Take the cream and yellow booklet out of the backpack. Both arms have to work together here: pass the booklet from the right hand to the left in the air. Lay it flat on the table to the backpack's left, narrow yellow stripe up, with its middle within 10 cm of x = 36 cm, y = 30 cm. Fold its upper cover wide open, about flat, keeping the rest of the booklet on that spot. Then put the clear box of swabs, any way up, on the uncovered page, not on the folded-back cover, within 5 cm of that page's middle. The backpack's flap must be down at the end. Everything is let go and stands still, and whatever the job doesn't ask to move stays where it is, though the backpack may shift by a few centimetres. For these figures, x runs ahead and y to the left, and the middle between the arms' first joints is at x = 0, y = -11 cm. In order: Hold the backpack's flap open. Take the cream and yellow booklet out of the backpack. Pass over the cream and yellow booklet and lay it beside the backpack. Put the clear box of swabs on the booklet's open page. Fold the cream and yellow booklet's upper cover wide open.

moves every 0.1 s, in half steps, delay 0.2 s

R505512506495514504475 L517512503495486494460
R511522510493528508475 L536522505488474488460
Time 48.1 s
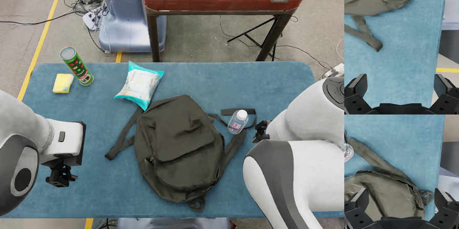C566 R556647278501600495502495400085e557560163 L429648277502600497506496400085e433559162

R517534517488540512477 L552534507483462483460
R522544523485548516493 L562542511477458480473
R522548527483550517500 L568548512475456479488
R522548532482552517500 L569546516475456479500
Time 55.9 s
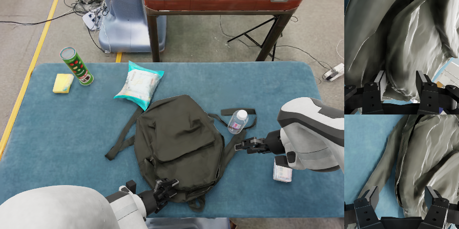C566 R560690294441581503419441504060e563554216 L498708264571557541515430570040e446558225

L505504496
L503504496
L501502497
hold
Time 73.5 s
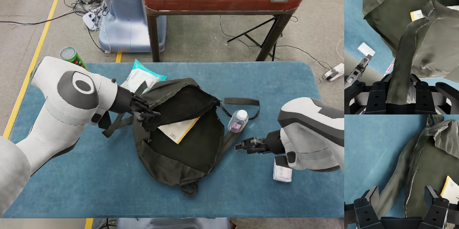C566 R559690294441581503419441504060e563554216 L483657317572569497463542583013e434554215

hold
hold
hold
hold
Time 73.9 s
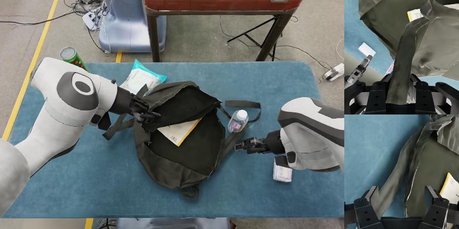C566 R559690294441581503419441504060e563554216 L483657316573569497463543582013e434553214

hold
hold
hold
hold
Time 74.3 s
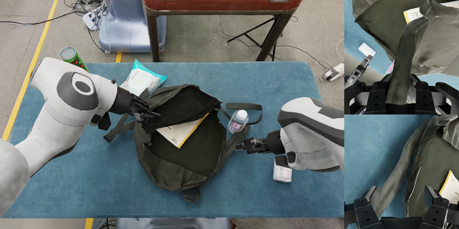C566 R559690294441581503419441504060e563554216 L483657316573569497463543582013e434553214

hold
hold
hold
hold
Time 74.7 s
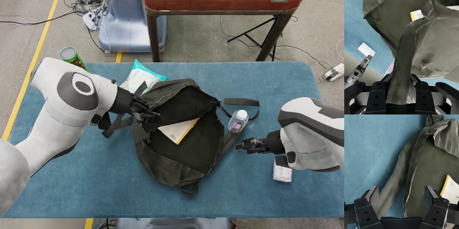C566 R559690294441581503419441504060e563554216 L483657316572569498462542582013e434553214

hold
hold
hold
hold
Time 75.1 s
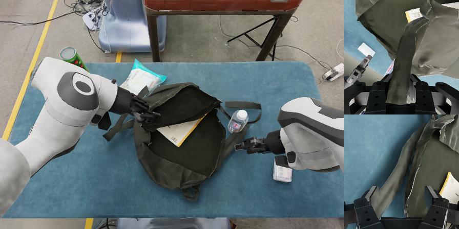C566 R559690294441581503419441504060e563554216 L483657316572569498462542583013e434553214

hold
hold
hold
hold
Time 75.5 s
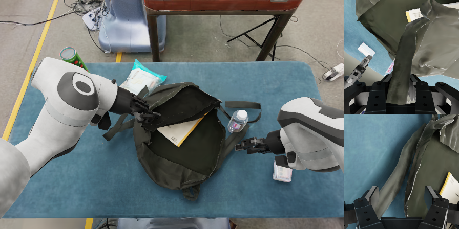C566 R559690294441581503419441504060e563554216 L483657316572569498462542582013e434553214

hold
hold
hold
hold
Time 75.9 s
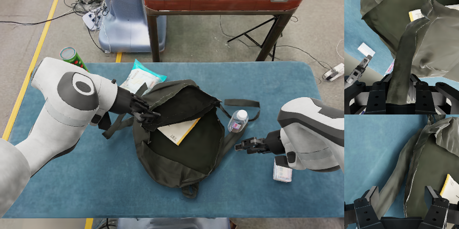C566 R559690294441581503419441504060e563554216 L483657316572569498462542582013e434553214

hold
hold
hold
hold
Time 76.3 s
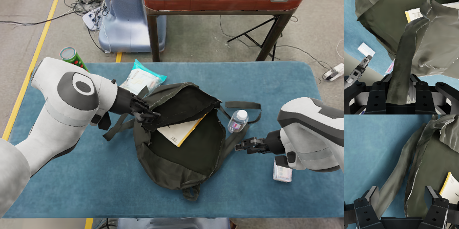C566 R559690294441581503419441504060e563554216 L483657316572569498462542582013e434553214

hold
hold
hold
hold
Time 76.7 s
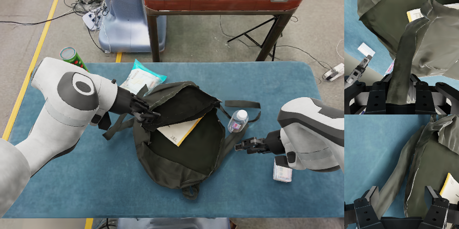C566 R559690294441581503419441504060e563554216 L483657316572569498462542582013e434553214

hold
hold
hold
hold
hold
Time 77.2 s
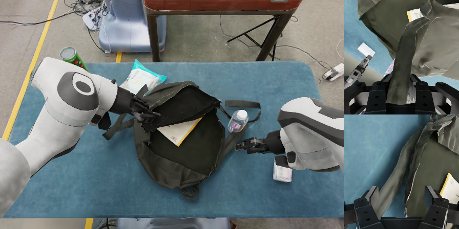C566 R559690294441581503419441504060e563554216 L483657316572569498462542582013e434553214

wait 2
L500504491497498499490
L500506482497496499490
L501508473500494500490
L499512465500494500490
L501510460502492499490
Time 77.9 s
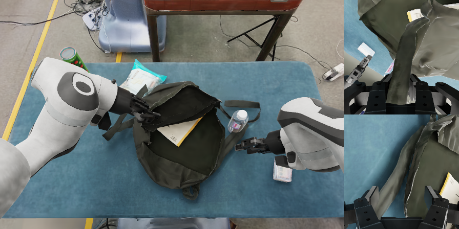C566 R559690294441581503419441504060e563554216 L483657316572569498462543582013e434553214

L501504455501492497490
L502498453503490496490
L503492450505490496490
L502492448505490496490
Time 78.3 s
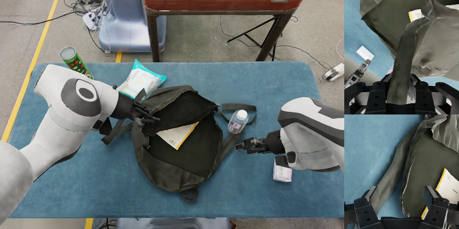C566 R559690294441581503419441504060e563554216 L483661313571570498460544580013e434553213

L504492447505490497490
L502494453505492497490
L502496457505492497490
L504500465505494496490
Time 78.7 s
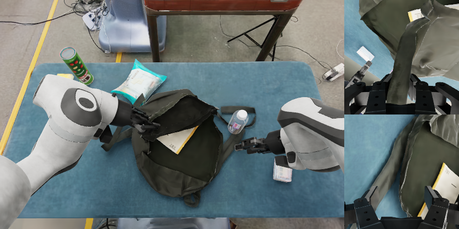C566 R559690294441581503419441504060e563554216 L483662309571570500457544579013e434553210

L502502472505494496490
L502504477507496497490
L502506481507496497490
L503508483507498497490
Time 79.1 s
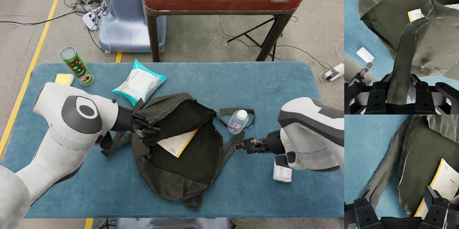C566 R559690294441581503419441504060e563554216 L483664306571570501455545578013e433552207

L503510483507498497490
L502512486507500497490
L503516488505500497490
L500518491
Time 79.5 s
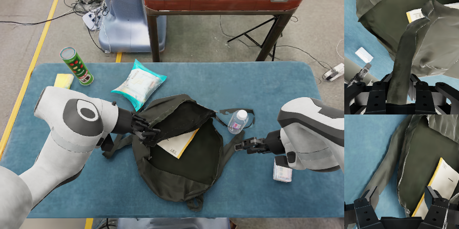C566 R559690294441581503419441504060e563554216 L483665305572570502455544578013e434552207

L499520498
L499522503
L496526506
L494528511
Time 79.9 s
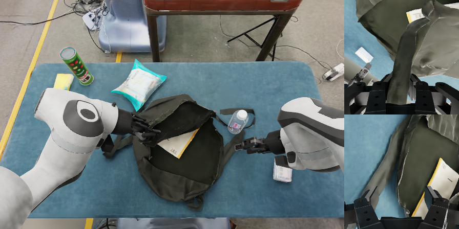C566 R559690294441581503419441504060e563554216 L483666305572569502455544578013e434552207

L493528514
L493528514
L493526510
L496526506
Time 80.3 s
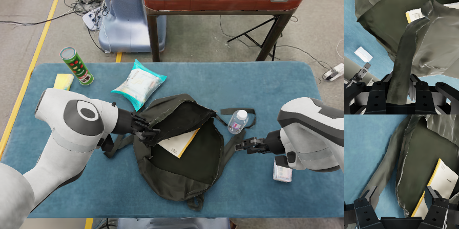C566 R559690294441581503419441504060e563554216 L483666306572569503455544578013e434552209

L495524504
L496522502
L496522502
L496520500
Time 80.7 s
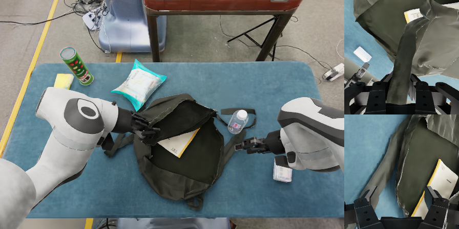C566 R559690294441581503419441504060e563554216 L483667307572569503455544578013e434553210

L497516499
L497510499
hold
hold
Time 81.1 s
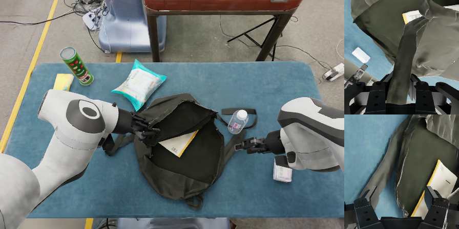C566 R559690294441581503419441504060e563554216 L482669307573569503456543578013e434553212

L499496498
L499496498
L499496498
L499496498
L501496497
L501496497
L501496497
L501496497
R471504494499508498462 L501496497
R442508490498516496462 L501496497
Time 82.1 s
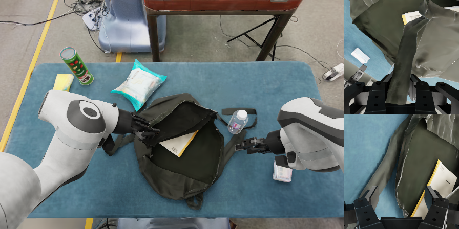C566 R559690294441581503419441504060e563554216 L482670307572569503455543578013e434553212

R418512485498524496464 L501496497
R400512480497528495480 L501496497
R397510478497528493500 L501496497
R403508477497528493500 L501496497
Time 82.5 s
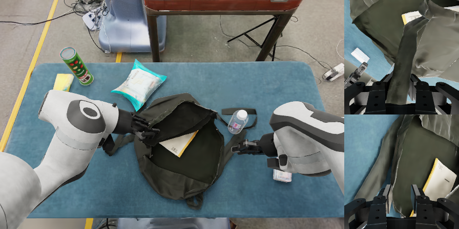C566 R553691293442581507419441509024e562553214 L482670307572569503455543578013e434553212

R405510481497530493500 L501496497
R405512485497530493500 L500496496
R411514489497528493500 L500498496
R410518491497528493500 L500498496
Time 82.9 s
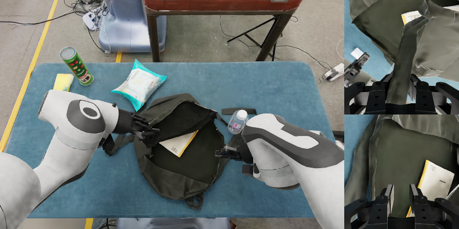C566 R538693290446583514420444520022e557552209 L482670307572569504455543579013e434553212

R408522497496528495500 L500498496
R414524500496524495500 L500500496
R411532504494524496500
R410542511493524494500
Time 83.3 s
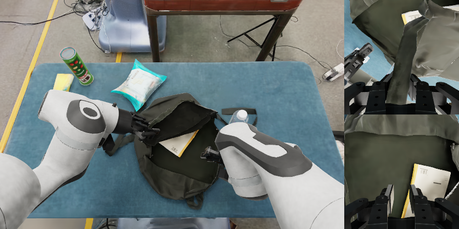C566 R525695289450584521421446530022e554552208 L482669307572569504455543579013e434553212

R414544518491522495500
R407550524491520495500
R403556528493520494500
R410556529494518496500
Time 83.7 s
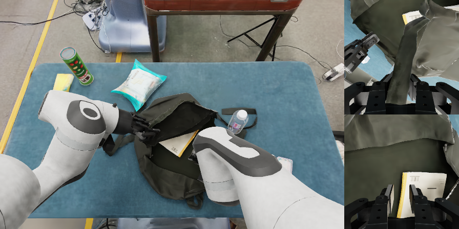C566 R514697288455585526425448540022e549553211 L482669307572569504456543579013e434553211

R416562528494514496500
R428564529494512496500
R440562528494510496500
R455554526494508496500
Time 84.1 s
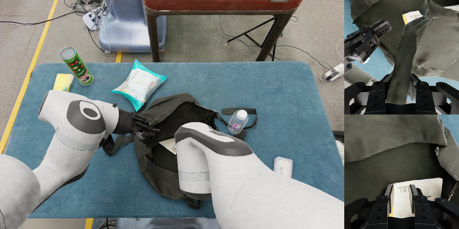C566 R503701290458586529428449547022e544556221 L482669307572569504456543579013e434553211

R465550523496506497500
R473548523
R477544522
R478542519
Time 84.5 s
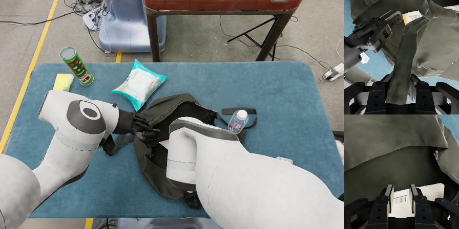C566 R498707291459587529429450550022e540559229 L482669307572569504455543579013e434553211

R477540517
R478540515
R480540514
R482538513
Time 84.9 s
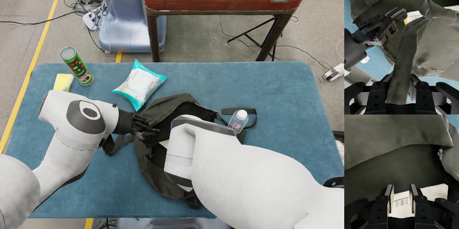C566 R497710293460587529429451550022e538561232 L482669307572569504455543578013e434553211

R482534513
R482528513
R480524514
R479520512
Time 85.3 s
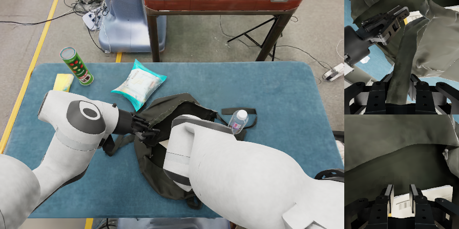C566 R497712293461588529429452551022e537563234 L482669307572569504455543578013e434553211

R479520512
R479520512
R483520510
R490516507
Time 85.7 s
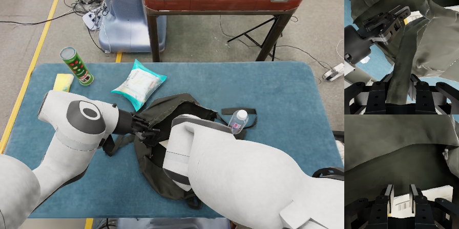C566 R496713293461587529429451551022e537563235 L482669307572569504455543578013e434553211

R495510504
hold
hold
hold
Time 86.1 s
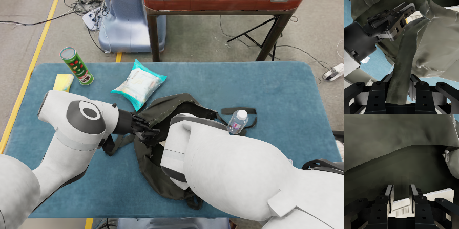C566 R494715294461587529429451551022e535565237 L482669307572569504455543578013e434553211

R507500501
R514500502500502500500
R523500502
R530500503498504501500
R537500505498506501500
R543500502497508499500
R547500500497510499500
R549500497497512499500
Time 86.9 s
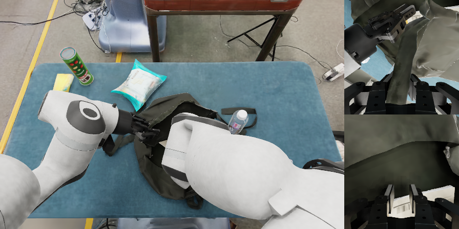C566 R496715295461587529430451552022e535565238 L482669307572569503455543578013e434553211

R556500496497516499500
R559498494497518499500
R559498494496518497500
R558496493496516497500
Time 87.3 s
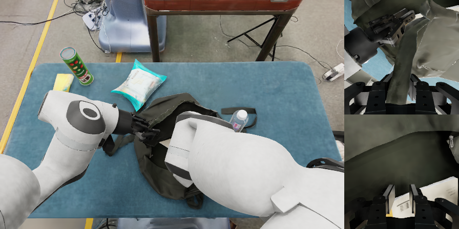C566 R499715296462587531433451556022e536565238 L482669307572569503455543578013e434553211

R557496491496516497500
R557494491496516497500
R563494493498518496500
R565492494497518495500
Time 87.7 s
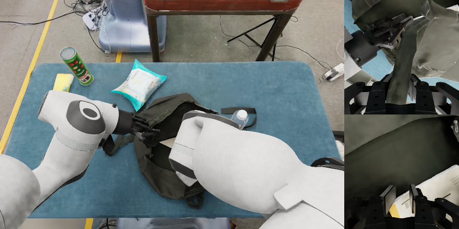C566 R503716298465588533437452561022e537565238 L482669307573569503455543578013e434553211

R564492494497516495500
R564492494497516495500
R567492497497516495500
R572492497497516495500
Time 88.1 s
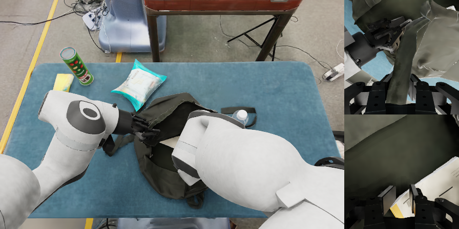C566 R505716298466588535441452565022e537565238 L482669307573569503455543578013e434553211

R574492498497516493500
R574494498497516493500 L496500502
R570494494497514493500 L496502500
R563494493497512493500 L496502500
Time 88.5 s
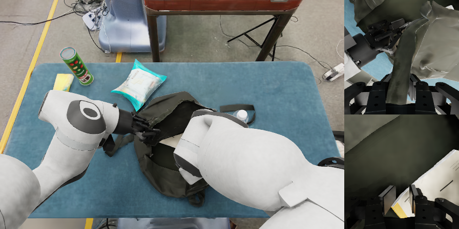C566 R508716299468588536444452567022e537565238 L483669307573569503456543579013e434553211

R559494490497510493500 L496502500
R557494489497508493500 L496502500
R557494489497508493500 L496502500
R555494490497506493500 L496502500
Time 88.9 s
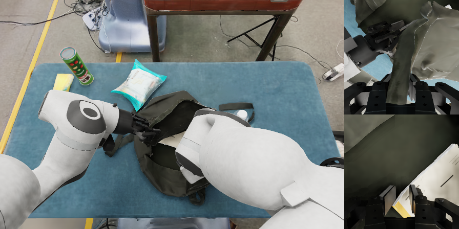C566 R509716300469588537445452569022e538565238 L483669307573569503456543579013e434553211

R554494488497506493500 L496502500
R554494488497506493500 L496502500
R554494488497506493500 L496502500
R552494489497506493500 L496502500
R552494489497506493500 L496502500
R552494489497506493500
R552494489497506495500
R552494489497506495500
R552494489497506495500
R552494489497506495500
R551494487497506495500
R551494487497506495500
R551494487497506495500
R500500500500500500500
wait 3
R505500497 L505502497
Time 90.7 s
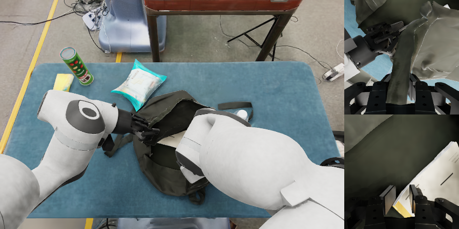C566 R509716300469588537445452568022e538565239 L482669307572569504455543578013e434553211

R505500497 L505502497
R505500497 L505502497
R505494497 L505502497
R505486497 L505502497
R507480497 L505500497
R510476498 L505500497
R514476498499504498500 L505500497
R519476498499506498500 L504500498
R522476496499508498500
R524478495499510498500
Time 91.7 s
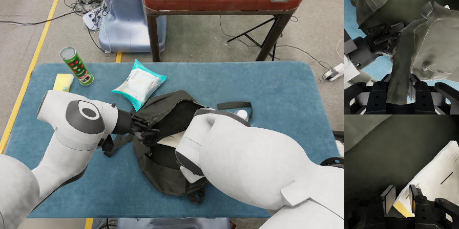C566 R509716300469588537445452569022e538565239 L482670307572569503455543578013e434553211

R527478496499512498500
R529480495499512498500
R529480495499510498500
R529480495499510498500
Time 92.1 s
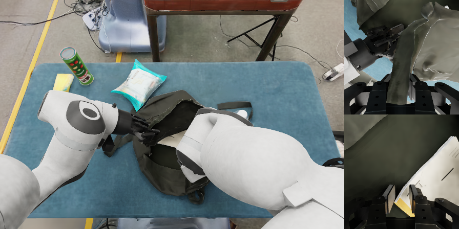C566 R511715300471588537447453571022e538564238 L482670307572569503456543579013e434553211

R528480494501510497500e501486473
R527482492501510497500e498486472
R521482488500508500500
R510482484
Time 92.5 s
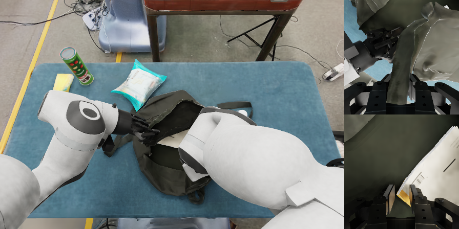C566 R514715301473588538450453573022e538564238 L482670307572569503456543579013e434553211

R504484480
R502484481
R502484481
R502484481
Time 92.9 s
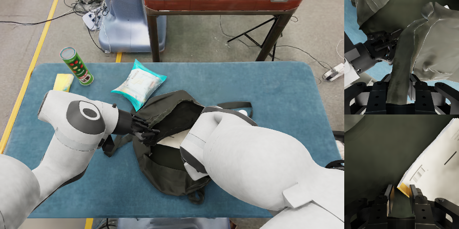C566 R516715302475588539451453573022e538564238 L482670307572569503456543579013e434553211

R502484481
R499484485
R494484492
R492488502
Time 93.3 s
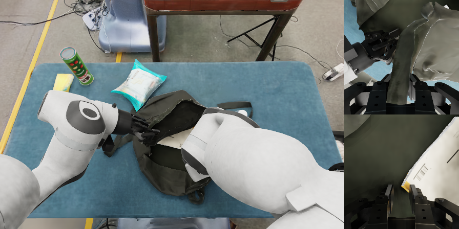C566 R517714300475589539453454575022e538564237 L482670307572569503456543579013e434553211

R494492505
R498498505
R502504504
R503506501
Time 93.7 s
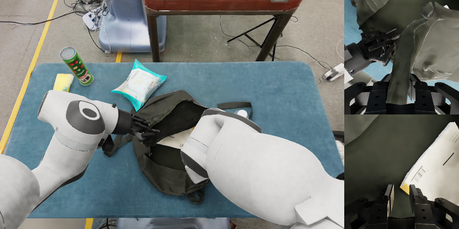C566 R516712299474588539453453574022e539562234 L482670307572569503455543579013e434553211

R501506502
R501506502
R501506502
R501506502
R501506502
R501506502
R501506502
R498508505498496496500
R497510508496494497500
R494510511496492495500
R489510514494494496500
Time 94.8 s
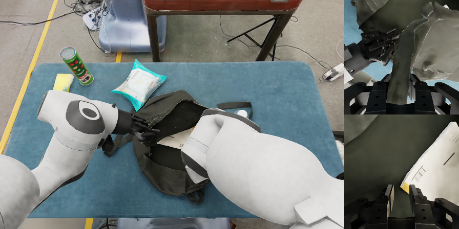C566 R516713299474588539451453574022e539562235 L482669307572569503455543579013e434553211

R490510516496496497500
R492512515
R495514513
R499516512
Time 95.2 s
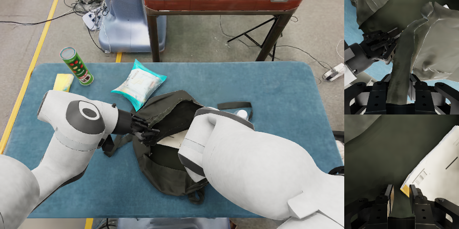C566 R515714300474590536447455573022e538563236 L482669307572569503455543579013e434553211

R498516510
R497516512
R497514512
R497514512
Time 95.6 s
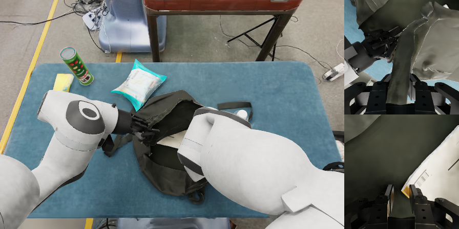C566 R515715300474590535447456573022e537564237 L482669307572569504455543578013e434553211

R497514512
R497514512
R497514512
R497514512
R496514511
R496514511
R496514511
R496514511
R496514511
R498514510
R498514510
R498510510
R499508507
R500504504
R502502504
R501502506
R499502507
R496502511
R495502513
R494502516
R493502519
R493502519
R492502517
R493502514
R496502511
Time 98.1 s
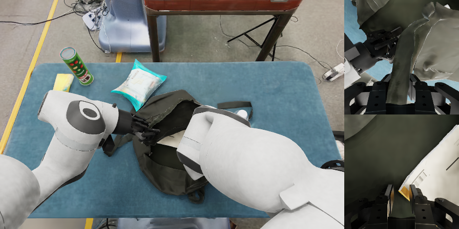C566 R515715301474590536447456573022e537564238 L482669307572569503455543579013e434553211

R495502509
R497502508
R497502508
R497502508
